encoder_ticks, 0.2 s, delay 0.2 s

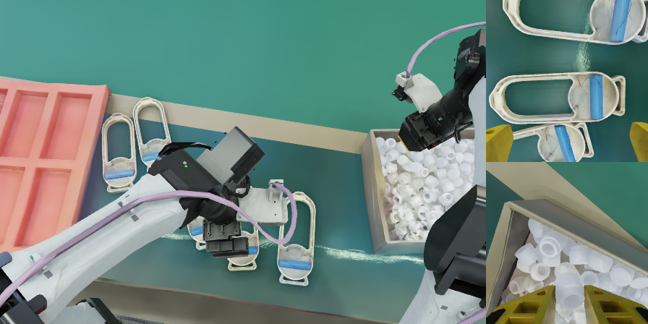R joints -8 127 117 -77 -8 -46, 442 -266 118, 6 14 -99, 63 -77 -7, 20. L joints -34 86 61 -51 12 43, 230 32 114, 6 -30 -95, -98 -20 0, 82. Camera 53 -6 823, 37 7 -93, 17 -98 0
1962,3496,3377,1174,1955,1521,20,1657,3027,2737,1462,2187,2534,82

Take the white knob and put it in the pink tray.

1970,3549,3521,965,1751,1589,16,1789,2991,2678,1624,2402,2637,71
